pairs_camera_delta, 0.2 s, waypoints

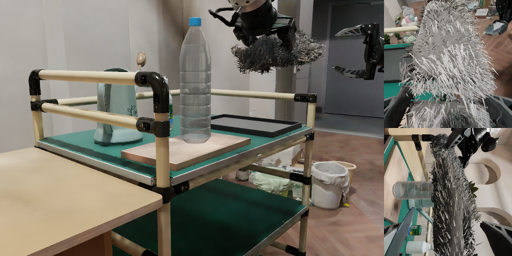R 388 -201 883, -100 1 -5, 0 -98 -17, 86. L 187 -187 792, 46 46 76, 77 22 -60, 78. Camera 262, 0 -98 -19

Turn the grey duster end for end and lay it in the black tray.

R: position x=+1 y=-1 z=-2 rotation rx=+0.9 ry=-0.4 rz=-0.1 | L: position x=+6 y=-1 z=+6 rotation rx=+0.0 ry=+0.9 rz=-0.1 grip=-40
